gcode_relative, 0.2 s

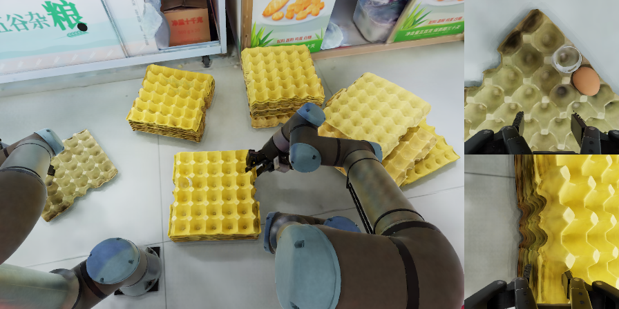R 277 -105 97, -8 51 -86, 9 86 50, 40. L 337 627 110, 20 -4 -98, 16 99 0, 62. Camera -143 -6 962, 50 -3 -87, -9 -100 -1

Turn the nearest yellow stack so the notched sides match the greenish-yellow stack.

T1 G91 G1 X-2.0 Y-1.0 Z0.0 A0.0 B0.0 C-0.8 S0.1
T2 G91 G1 X0.0 Y0.0 Z0.0 A0.0 B0.0 C0.0 S62.1
